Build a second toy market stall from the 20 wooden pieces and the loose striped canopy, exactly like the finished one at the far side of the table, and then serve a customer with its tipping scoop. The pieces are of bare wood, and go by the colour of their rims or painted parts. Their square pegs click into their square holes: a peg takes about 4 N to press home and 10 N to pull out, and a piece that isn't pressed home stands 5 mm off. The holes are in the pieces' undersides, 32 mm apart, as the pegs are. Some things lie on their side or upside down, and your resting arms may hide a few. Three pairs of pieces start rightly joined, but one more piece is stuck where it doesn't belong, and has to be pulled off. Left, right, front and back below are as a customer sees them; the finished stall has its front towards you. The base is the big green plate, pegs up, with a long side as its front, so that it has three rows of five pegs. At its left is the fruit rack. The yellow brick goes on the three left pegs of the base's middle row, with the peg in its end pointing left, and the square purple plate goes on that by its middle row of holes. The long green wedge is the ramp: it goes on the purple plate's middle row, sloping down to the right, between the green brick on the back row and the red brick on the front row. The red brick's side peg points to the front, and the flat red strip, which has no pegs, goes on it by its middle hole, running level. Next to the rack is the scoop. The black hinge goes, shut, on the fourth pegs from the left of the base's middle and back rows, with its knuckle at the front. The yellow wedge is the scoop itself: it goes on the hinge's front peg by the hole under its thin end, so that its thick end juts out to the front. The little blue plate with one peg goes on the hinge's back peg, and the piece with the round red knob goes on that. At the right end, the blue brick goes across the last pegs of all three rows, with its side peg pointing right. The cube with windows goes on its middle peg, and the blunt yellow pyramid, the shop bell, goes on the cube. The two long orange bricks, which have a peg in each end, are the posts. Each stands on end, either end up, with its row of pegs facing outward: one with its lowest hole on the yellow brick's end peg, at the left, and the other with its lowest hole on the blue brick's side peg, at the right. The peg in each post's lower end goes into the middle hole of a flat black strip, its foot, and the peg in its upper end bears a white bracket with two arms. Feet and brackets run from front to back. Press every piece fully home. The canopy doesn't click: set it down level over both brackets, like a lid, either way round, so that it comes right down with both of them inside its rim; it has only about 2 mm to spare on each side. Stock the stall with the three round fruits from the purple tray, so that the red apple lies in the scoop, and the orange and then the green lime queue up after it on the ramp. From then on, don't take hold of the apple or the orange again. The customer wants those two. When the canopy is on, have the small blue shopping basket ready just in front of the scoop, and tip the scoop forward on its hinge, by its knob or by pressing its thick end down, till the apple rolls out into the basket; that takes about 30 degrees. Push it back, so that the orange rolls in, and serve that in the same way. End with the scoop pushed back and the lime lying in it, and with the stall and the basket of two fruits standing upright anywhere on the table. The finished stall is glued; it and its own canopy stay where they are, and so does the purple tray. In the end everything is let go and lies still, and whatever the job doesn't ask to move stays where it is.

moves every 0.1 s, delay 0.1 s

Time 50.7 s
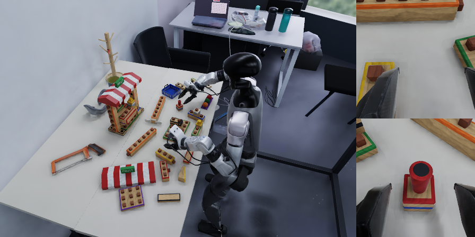C544 R502730521427550454447500585049e577686532 L485726446433553553562499579051e548716401

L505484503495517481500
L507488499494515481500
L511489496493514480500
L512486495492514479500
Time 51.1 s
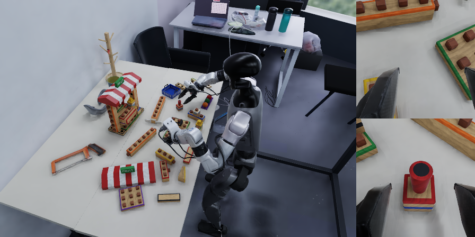C544 R502730521427550454447500585049e577686532 L485719447455567559576493565051e531705398

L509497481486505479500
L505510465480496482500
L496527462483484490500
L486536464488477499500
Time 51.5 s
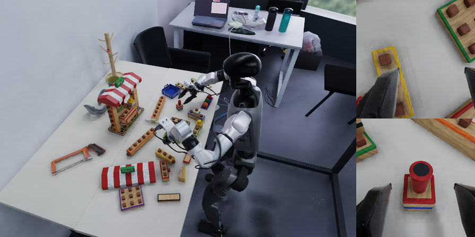C544 R502730521427550454447500585049e577686532 L487719439472585545576491564051e524689391

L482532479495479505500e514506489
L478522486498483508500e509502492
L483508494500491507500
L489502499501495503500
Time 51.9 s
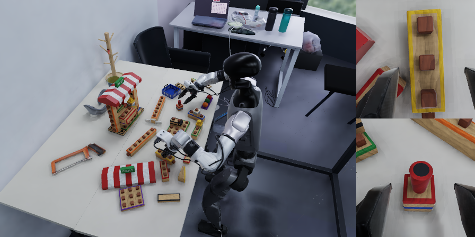C544 R502730521427550454447500585049e577686532 L484731431463588530562499579051e528690388

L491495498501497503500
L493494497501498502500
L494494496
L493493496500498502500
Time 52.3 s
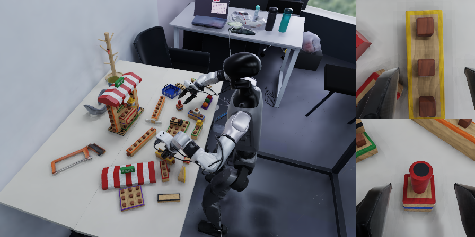C544 R502730521427550454447500585049e577686532 L483733432462587530561499580051e528691388

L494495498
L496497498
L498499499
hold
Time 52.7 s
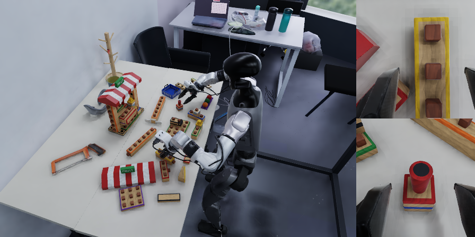C544 R502730521427550454447500585049e577686532 L482731431461587530560499580051e528690388

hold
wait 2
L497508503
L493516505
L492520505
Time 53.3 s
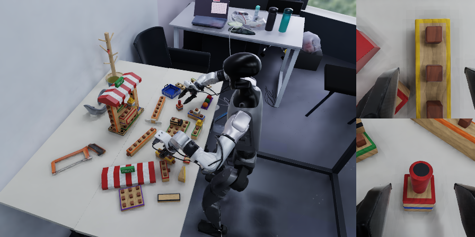C544 R502730521427550454447500585049e577686532 L481732432461587530559499580051e527691389

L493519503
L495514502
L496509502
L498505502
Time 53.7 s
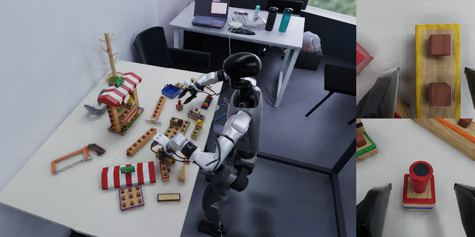C544 R502730521427550454447500585049e577686532 L479738433461587530559499581051e527693391

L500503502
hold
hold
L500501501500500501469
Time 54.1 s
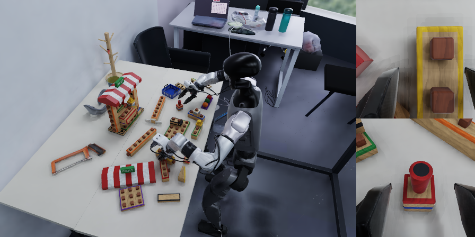C544 R502730521427550454447500585049e577686532 L478739433460587530559499581051e526694391

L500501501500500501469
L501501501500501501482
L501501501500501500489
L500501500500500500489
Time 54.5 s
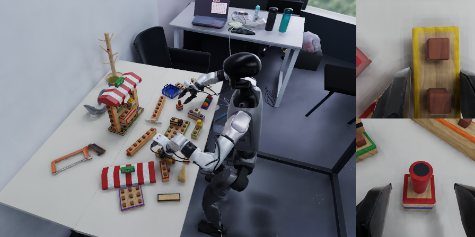C544 R502730521427550454447500585049e577686532 L478739433460586530559499581031e527694391

L500501499500500500489
hold
L500490499
L501479499
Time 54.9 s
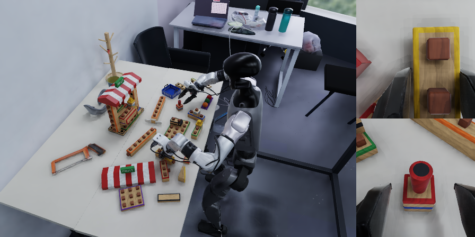C544 R502730521427550454447500585049e577686532 L478739433460586530559500580031e526693391

L506470512500512500490
L511467527501525500490
L516472535500536500490
L519480534498539499490
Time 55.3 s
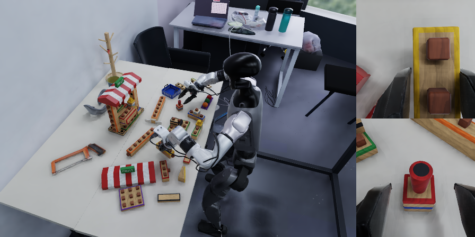C544 R502730521427550454447500585049e577686532 L480728439465586538573499568031e523688392

L520487535497542500490
L520491537498544500490
L521498539498545500490
L521503541498546500490
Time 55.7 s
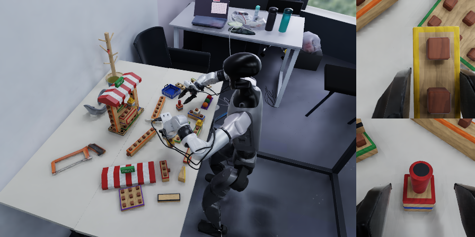C544 R502730521427550454447500585049e577686532 L487722453488586550597500524031e517681397

L521509542498545500490
L519512541498543501490
L513519531499529501490
L506523521499516502490
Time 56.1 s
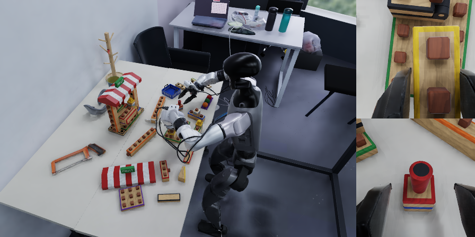C544 R502730521427550454447500585049e577686532 L495725469516586549596498471031e512681408

L500515509500505501490
L498504505
L497497502
L498496502
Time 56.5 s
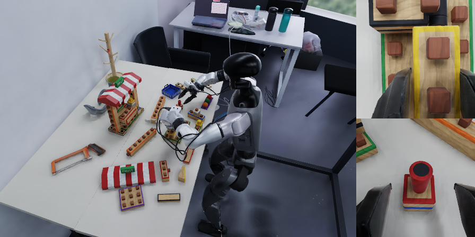C544 R502730521427550454447500585049e577686532 L496731472520586546593498462031e511683413

L498496503
L498496503
L498496502
L499497502
L499498501
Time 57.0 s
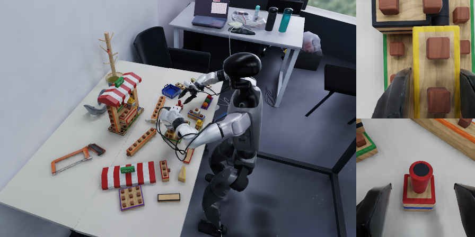C544 R502730521427550454447500585049e577686532 L496731472520586546593499462031e511683413

hold
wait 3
L501502501499500501490
L502504501498499502490
L502504501
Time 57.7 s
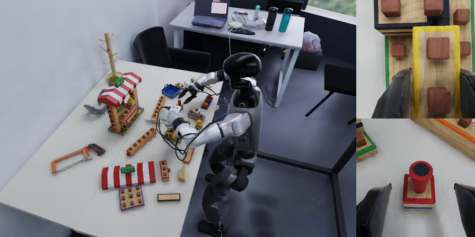C544 R502730521427550454447500585049e577686532 L496730472520586547593499462031e511683413

L502504500
L501503500
L501502499
L501502499
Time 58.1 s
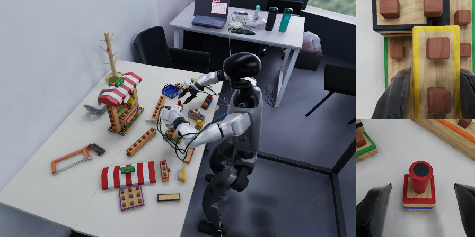C544 R502730521427550454447500585049e577686532 L496731473519587546593500463031e511683414

L501502499
L500502499
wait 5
L499501501
hold
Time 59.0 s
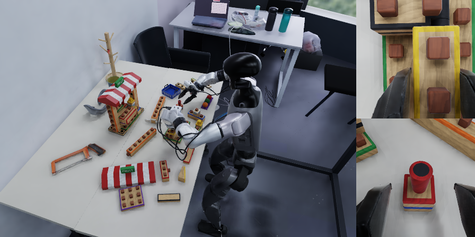C544 R502730521427550454447500585049e577686532 L496731473518587545593500463031e511683414

L499502501
L500502500
L500503500
L500504500
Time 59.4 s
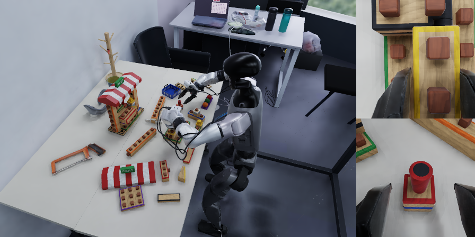C544 R502730521427550454447500585049e577686532 L496732473518587545593500463031e511684414

L500505500
L500509497
L501512494498499499490
L502515492496498498490
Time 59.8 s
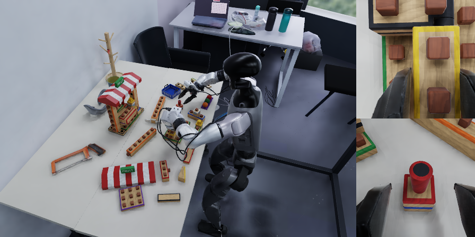C544 R502730521427550454447500585049e577686532 L496733473518587546593500463031e511684414

L503520489494497497490
L503521489494497497490
L503521488494497497490
L503518489494497498490
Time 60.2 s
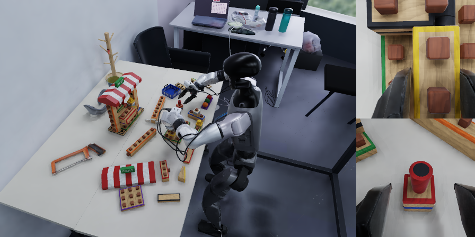C544 R502730521427550454447500585049e577686532 L496735473519587546593500463031e511685414

L504515490494497497490
L504515490495497497490
L503514490495497497490
L504514490495498497490
L504515490495498497490
L504514490495497498490
L504514490495497497490
L502505496498499499490
L500496502501501501490
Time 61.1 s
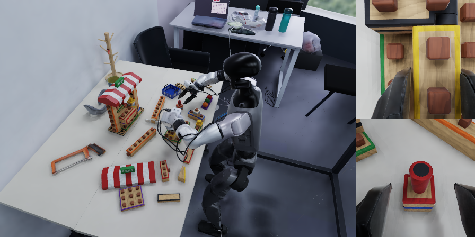C544 R502730521427550454447500585049e577686532 L496735473518587545593500463031e512685414

L501498501500501501519
L501499500500501500519
L500499500500500500514
hold
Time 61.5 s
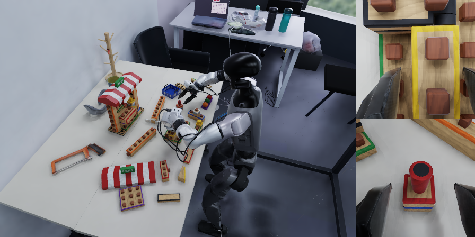C544 R502730521427550454447500585049e577686532 L496735473518587545593500463048e512685414

hold
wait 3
L499489496
L498480493
L495472485506506507500
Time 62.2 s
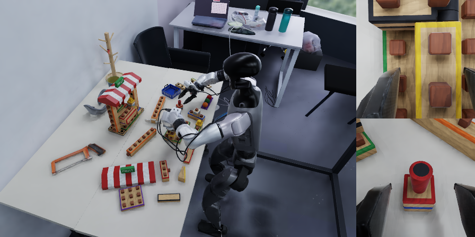C544 R502730521427550454447500585049e577686532 L495733471516588544593501463049e512684412

L496471480511511514500
L497472469516513526532
L502473464519513534533
L506477459516511540520
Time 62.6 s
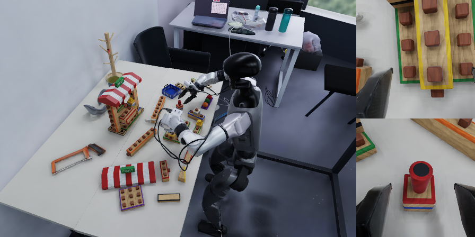C544 R502730521427550454447500585049e577686532 L492725460503585553588523458070e517678399

L511478462512511543500
L515484464505511543500
L517490464500511542500
L519497464493513540500
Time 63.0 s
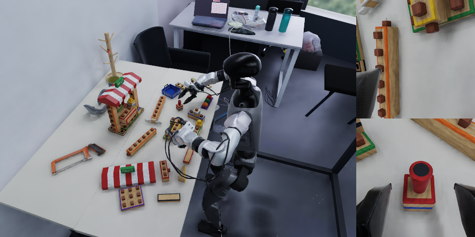C544 R502730521427550454447500585049e577686532 L493719442466572561560566455081e534666382

L521503460487513538500
L521507460481515536500
L520510459476515533500
L518512461472517529500
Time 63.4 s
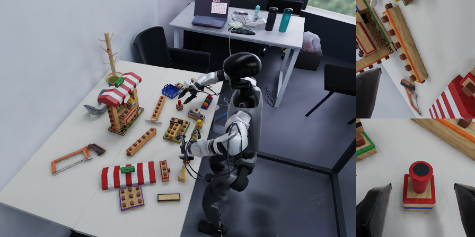C544 R502730521427550454447500585049e577686532 L499719427445561556517575436081e544654382

L517512461468516526500
L515513463465516521500
L515514464462516518500
L512514468463514513500
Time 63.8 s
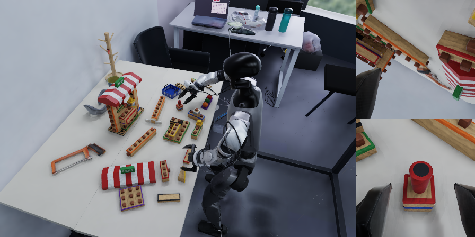C544 R502730521427550454447500585049e577686532 L504723415436563544483545412081e544652383

L511513471464512509500
L508515479472508504500
L506518483478505501500
L506515488487502499500
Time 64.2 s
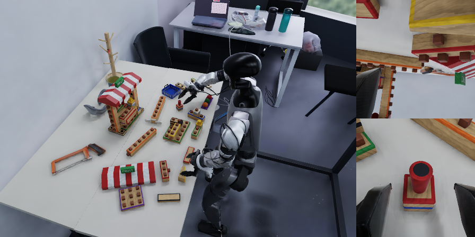C544 R502730521427550454447500585049e577686532 L505726407432568529466507406081e542653383

L507510490493501497500
L508507492496499497500
L508507492497499496500
L508507493497499496500
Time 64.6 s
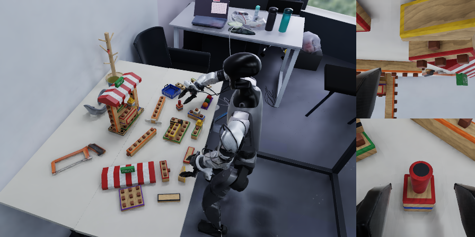C544 R502730521427550454447500585049e577686532 L504728407432568526464500407081e542654382

L508507493498499496500
L506505493498498497500
L504503495
L502501498
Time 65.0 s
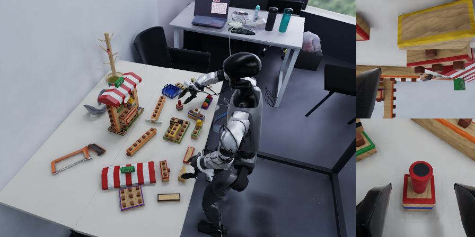C544 R502730521427550454447500585049e577686532 L506729405434571524465499406081e542654382

hold
hold
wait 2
L496508501500499500500
L492515503501497501500
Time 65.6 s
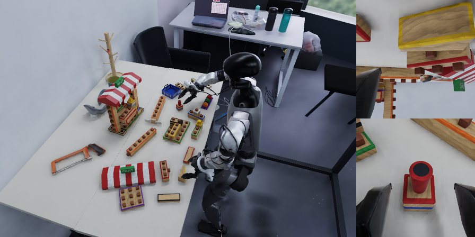C544 R502730521427550454447500585049e577686532 L506730405434571524465500406081e542655382

L489518504
L489515503
L491510501
L493506501
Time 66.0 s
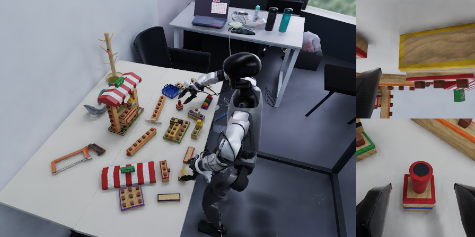C544 R502730521427550454447500585049e577686532 L504736406433571524467501405081e541661379

L495502500
L497500501
L497499501
L497499501
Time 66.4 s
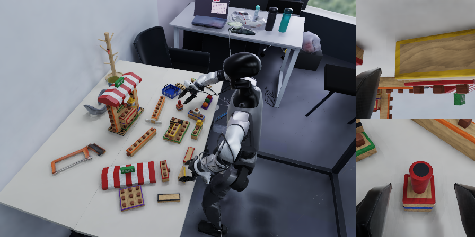C544 R502730521427550454447500585049e577686532 L503737406433571523467500406081e541663379

L497499502500500501471
L498500501500500500471
L499500501500500500482
L500500501500500500490
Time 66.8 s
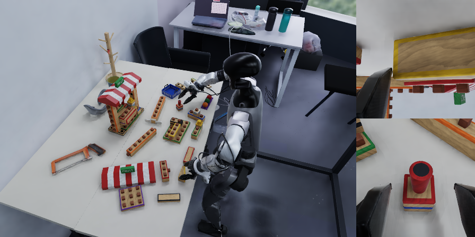C544 R502730521427550454447500585049e577686532 L503737406433571523467499406063e541663379

L500500501500500500490
L500500501500500500490
L500490501
L500479501
L500477509503496495490
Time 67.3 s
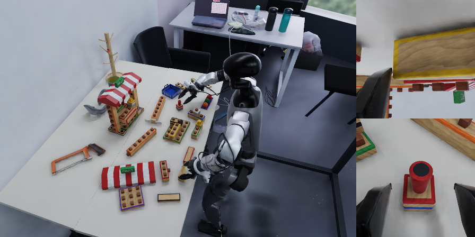C544 R502730521427550454447500585049e577686532 L502735406433571522468498405063e541661380

L501482519506492489490
L503487528509488483490
L504488531509486479490
L505489534510484477490
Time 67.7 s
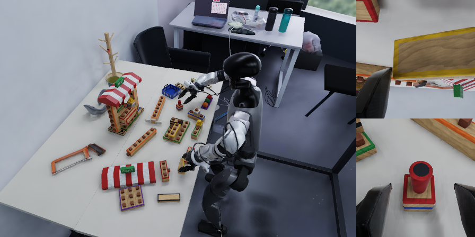C544 R502730521427550454447500585049e577686532 L501728412439577521477508403063e542654382

L505489535510484476490
L505488539512482474490
L503486542512481473490
L501484547514478470490
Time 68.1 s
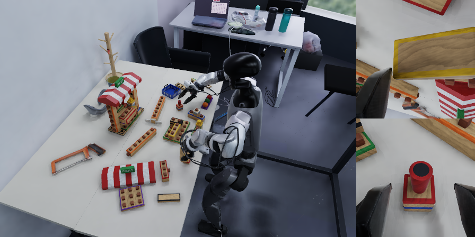C544 R502730521427550454447500585049e577686532 L503724426459589521502524403063e539660382

L500483549514477468490
L499485548514474466490
L499488547513473465490
L500493547513472464490
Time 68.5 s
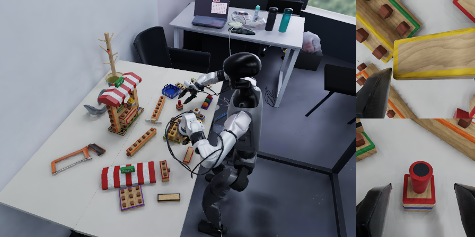C544 R502730521427550454447500585049e577686532 L503719445488594532537534413063e525679387

L499495549513472464490
L498498551514472464490e480512537
L497498553514472465490e485512537
L496500551514473466490
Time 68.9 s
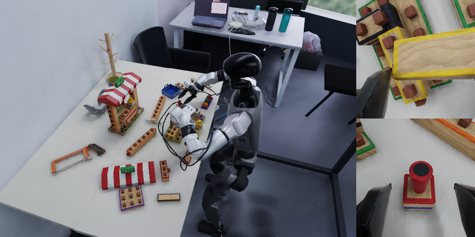C544 R502730521427550454447500585049e577686532 L504719464516587547574521436063e517688401

L497501551515475468490
L494506535511482479490
L493513520507489489490
L493507508504495497490
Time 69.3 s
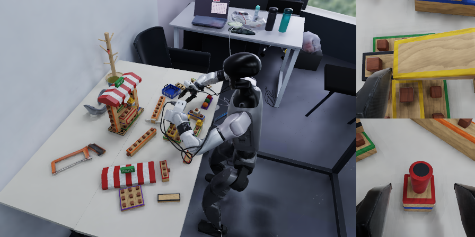C544 R502730521427550454447500585049e577686532 L505723478529572563591498459063e515694412

L496498506503498500490
L497495504
L497495503
L497495503
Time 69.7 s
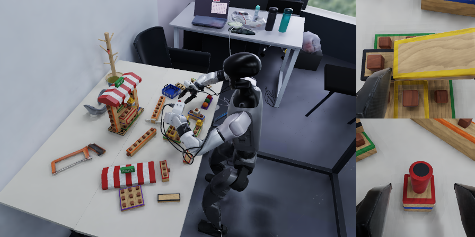C544 R502730521427550454447500585049e577686532 L504725479529570565592497462063e516696413

L497494503
L498495502
L499495502
L499495502
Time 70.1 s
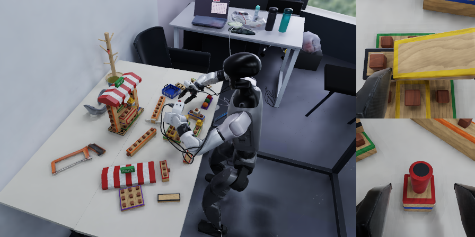C544 R502730521427550454447500585049e577686532 L503725480529571565593497463063e516696413

L500496502
L500498501
hold
hold
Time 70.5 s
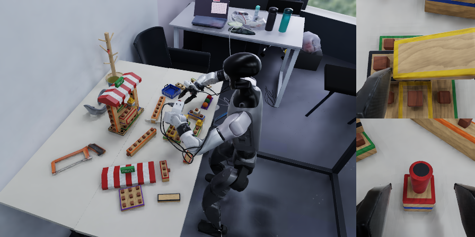C544 R502730521427550454447500585049e577686532 L503724480528570565593498463063e516696413

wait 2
L501502500
L501504499499500501490
L501503499
L501503499
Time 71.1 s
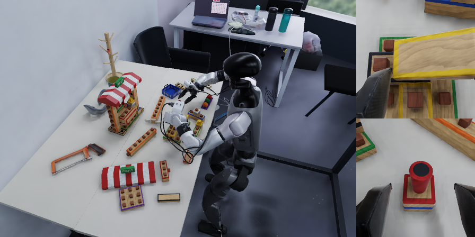C544 R502730521427550454447500585049e577686532 L503724480528570566593498462063e516696413

L500504498
L499504498
L499503498
L500502499
L500502499
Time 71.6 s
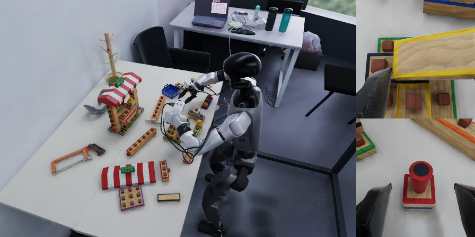C544 R502730521427550454447500585049e577686532 L504724480528570565592498462063e516696413

hold
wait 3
L499500500
L498501500
L498502500
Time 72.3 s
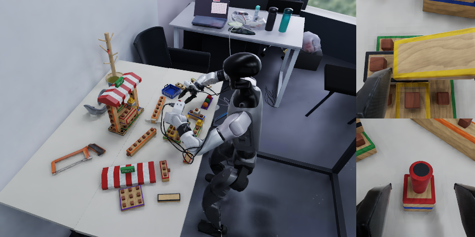C544 R502730521427550454447500585049e577686532 L504725480528570565593498462063e516696413

L499502500
L500502500
L500503500
L500504500
